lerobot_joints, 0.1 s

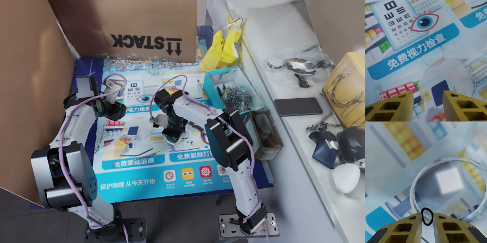R joints 35 125 99 -63 -2 -25, 341 19 38, -1 5 -100, 87 -50 -3, 10. L joints 9 93 70 -32 21 26, 416 235 151, 59 -28 -76, -41 -91 1, 28. Camera -114 12 837, 56 -3 -83, -4 -100 1
{"right_j1.pos": 35.3, "right_j2.pos": 124.6, "right_j3.pos": 98.5, "right_j4.pos": -62.6, "right_j5.pos": -2.4, "right_j6.pos": -24.8, "right_grip.pos": 11, "left_j1.pos": 9.0, "left_j2.pos": 92.6, "left_j3.pos": 69.9, "left_j4.pos": -32.1, "left_j5.pos": 21.3, "left_j6.pos": 26.3, "left_grip.pos": 29}

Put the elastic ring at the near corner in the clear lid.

{"right_j1.pos": 35.2, "right_j2.pos": 126.4, "right_j3.pos": 98.6, "right_j4.pos": -60.2, "right_j5.pos": -1.3, "right_j6.pos": -24.6, "right_grip.pos": 0, "left_j1.pos": 9.0, "left_j2.pos": 92.6, "left_j3.pos": 69.9, "left_j4.pos": -32.1, "left_j5.pos": 21.3, "left_j6.pos": 26.3, "left_grip.pos": 30}
